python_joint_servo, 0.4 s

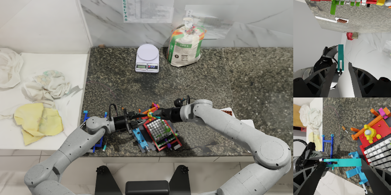R joints 28 -38 -48 -102 161 30 -2, 455 -68 194, 22 71 -66, 1 -68 -73, 65. L joints 48 -41 -25 -89 113 5 42, 447 -11 191, 22 -97 -6, 96 22 -19, 27. Camera 8 12 1236, 47 -2 -88, -2 -100 2
right.servo_j([0.486, -0.671, -0.837, -1.779, 2.802, 0.529, -0.041])
right.gripper.move(0.065)
left.servo_j([0.846, -0.711, -0.434, -1.553, 1.977, 0.079, 0.726])
left.gripper.move(0.027)

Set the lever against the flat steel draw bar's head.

right.servo_j([0.486, -0.669, -0.836, -1.780, 2.800, 0.529, -0.040])
right.gripper.move(0.054)
left.servo_j([0.832, -0.808, -0.418, -1.531, 2.016, 0.066, 0.652])
